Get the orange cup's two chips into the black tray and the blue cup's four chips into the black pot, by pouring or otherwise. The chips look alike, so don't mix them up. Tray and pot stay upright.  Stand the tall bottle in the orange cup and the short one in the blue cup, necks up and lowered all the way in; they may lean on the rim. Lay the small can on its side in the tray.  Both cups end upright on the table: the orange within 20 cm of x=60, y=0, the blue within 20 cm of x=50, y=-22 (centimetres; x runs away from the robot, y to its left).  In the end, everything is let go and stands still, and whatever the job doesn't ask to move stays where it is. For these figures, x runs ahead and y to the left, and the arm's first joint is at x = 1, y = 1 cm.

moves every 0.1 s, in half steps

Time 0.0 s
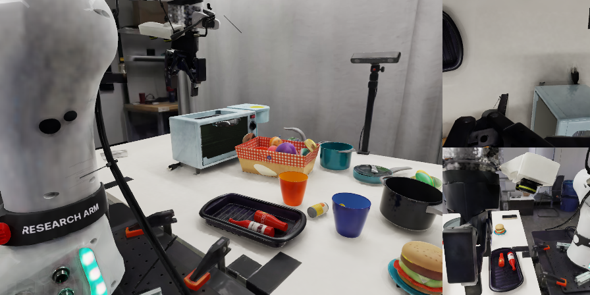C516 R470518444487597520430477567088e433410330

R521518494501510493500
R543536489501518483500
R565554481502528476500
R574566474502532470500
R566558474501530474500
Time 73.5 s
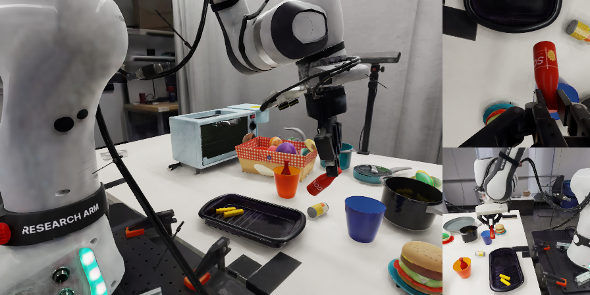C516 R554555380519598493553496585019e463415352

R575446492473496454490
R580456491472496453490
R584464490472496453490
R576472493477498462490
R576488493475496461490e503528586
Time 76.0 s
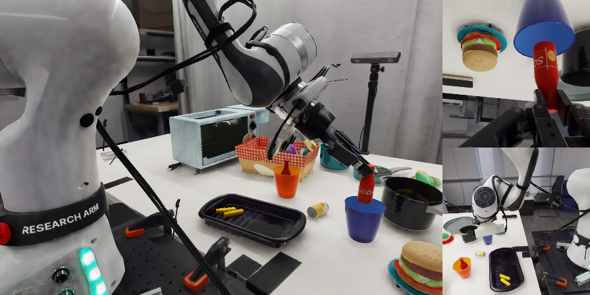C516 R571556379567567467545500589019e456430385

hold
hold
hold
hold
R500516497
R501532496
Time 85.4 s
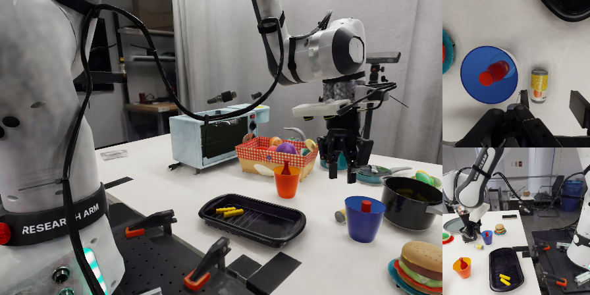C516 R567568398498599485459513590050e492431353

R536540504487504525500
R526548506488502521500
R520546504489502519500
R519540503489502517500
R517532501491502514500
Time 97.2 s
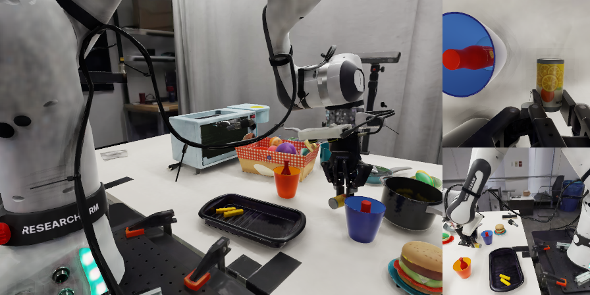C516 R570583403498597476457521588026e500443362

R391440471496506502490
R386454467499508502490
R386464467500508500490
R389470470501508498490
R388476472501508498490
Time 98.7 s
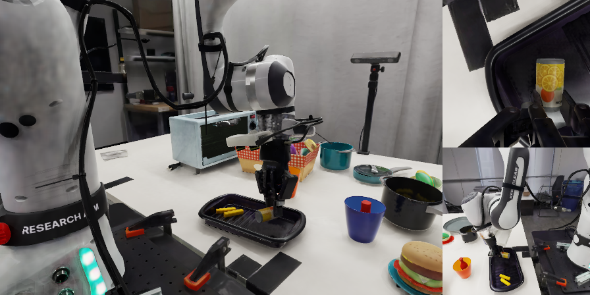C516 R524584389495596474457521588026e481425358

R494514498500504494490
R500514500501506496490
R503516503501506496490
R506518502500506494490
R506520502500504494490
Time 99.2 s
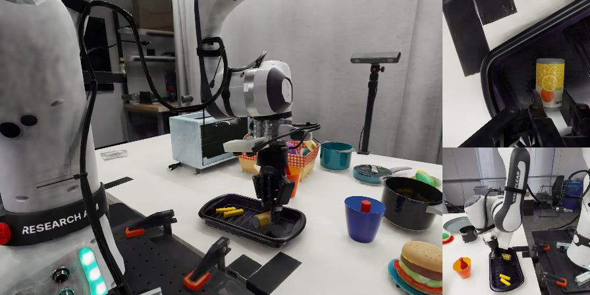C516 R523587389495597475458521588026e483426359

R506520502498504496490
R507514504500504497490
R509508505500506497490
R512504505500506494490
R513500506500506494490
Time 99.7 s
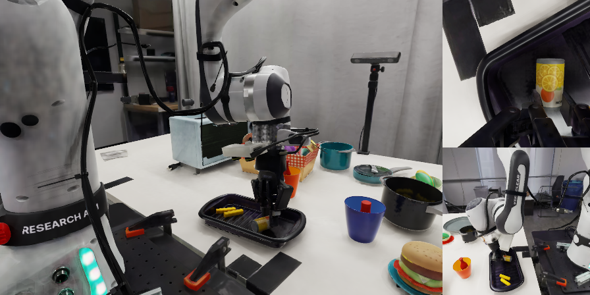C516 R522589389495597475458521588026e484427360

R513500506500504494490
R513500506498504496490
R512500505
R507500504
R504502501
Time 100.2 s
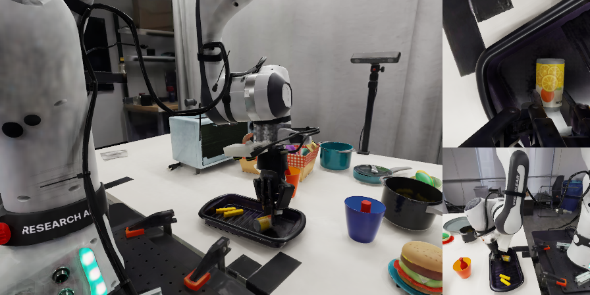C516 R523589389496597475459522589026e484428361

hold
hold
hold
hold
hold
hold
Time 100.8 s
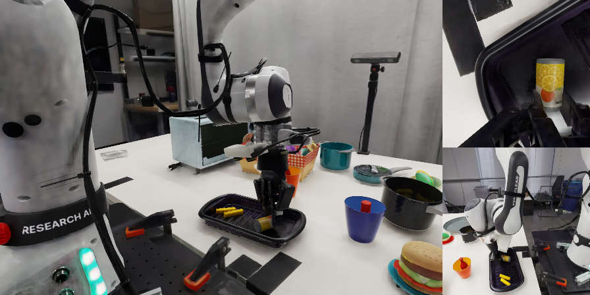C516 R524589390496597474460522589026e484428361

R498498499500500500514
R498498499500500500513
R498498499500500500513
R498498499500500500506
hold
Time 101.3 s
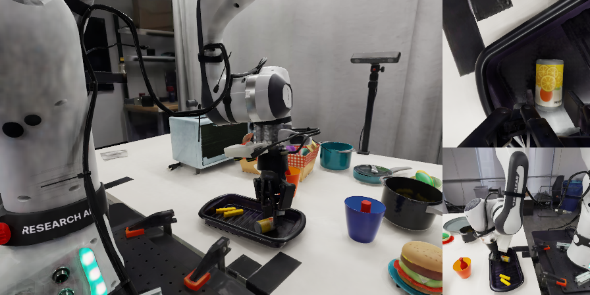C516 R524589389496597474460522589039e483427361

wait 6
R494478495
R489458491
R488422493500500500507
R485394493502500501507
R485370496503500503523
R487360494503498503518
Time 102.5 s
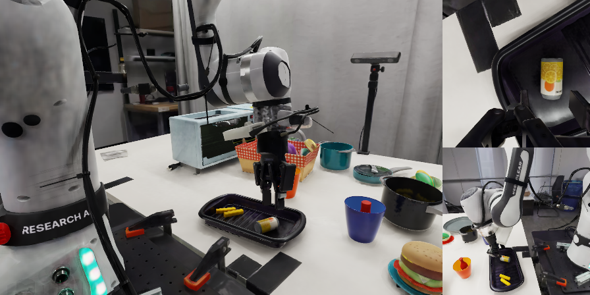C516 R524577389497596473461524589054e475421357

R485360493503498503539
R484366492505498504529
R482394493506498502521
R483420496507496504511
R483454499506496505500
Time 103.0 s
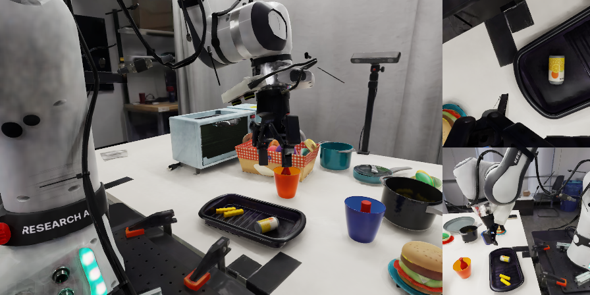C516 R524556388498596472461525589088e459413349

R483478501506496505500
R483492504505498507500
R485498506505498507500
R486498507505498507500
R488498508506496505500
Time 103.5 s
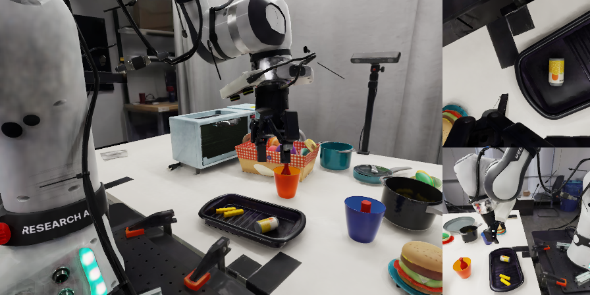C516 R523554388497596473461524589088e457413347

R489498507505496504500
R495498503
R497496500
R500498500
hold
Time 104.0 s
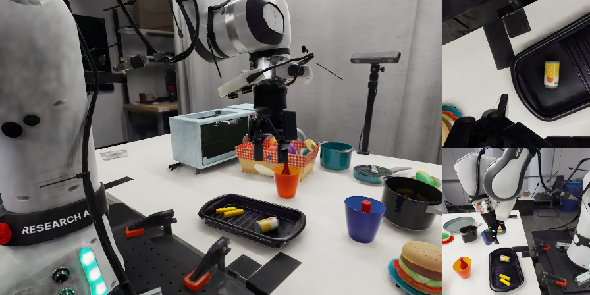C516 R522554388496597474459522589088e456412347

hold
hold
hold
hold
hold
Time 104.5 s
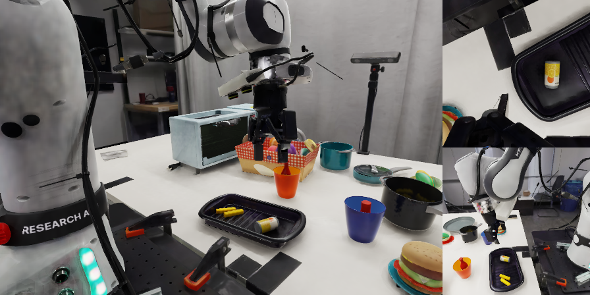C516 R522554388496597474459522589088e456412347

hold
hold
hold
hold
hold
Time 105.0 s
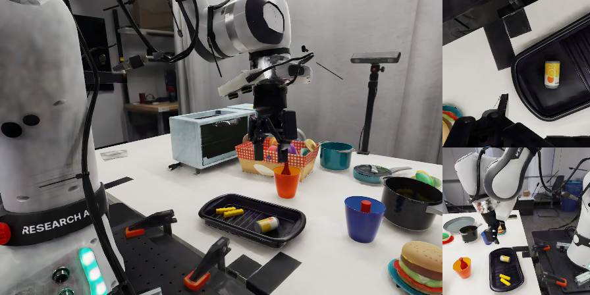C516 R522554388496597474459522589088e456412347

hold
hold
hold
hold
hold
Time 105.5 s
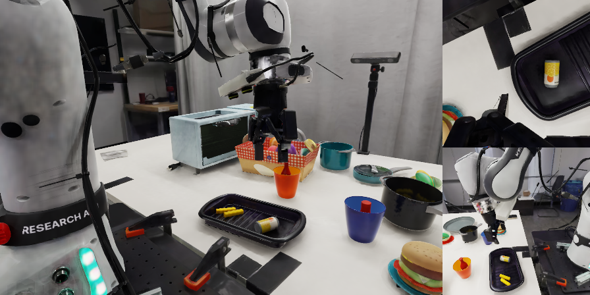C516 R522554388496597475459522589088e456412347

done
